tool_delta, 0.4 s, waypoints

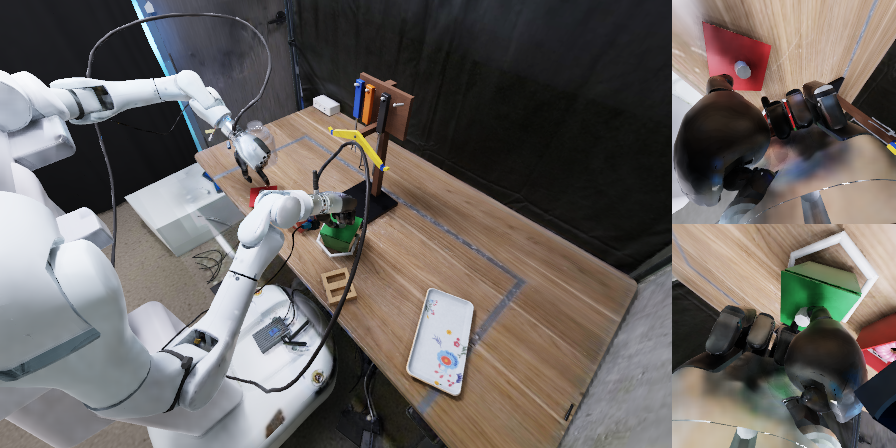R 9 653 561, 22 97 4, -80 20 -57, 23, tips -22 -144 243, -21 -179 243, -5 -142 145, 21 -138 143, 37 -147 131. L -283 666 767, 3 100 9, 95 0 -32, 53, tips -48 136 233, -48 201 231, -20 154 132, 0 155 130, 15 166 116. Camera 750, -1 76 65, 100 1 0

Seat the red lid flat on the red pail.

R499505504500500500477i500500500 L500500500500500500499i500500500m500500500r500500500
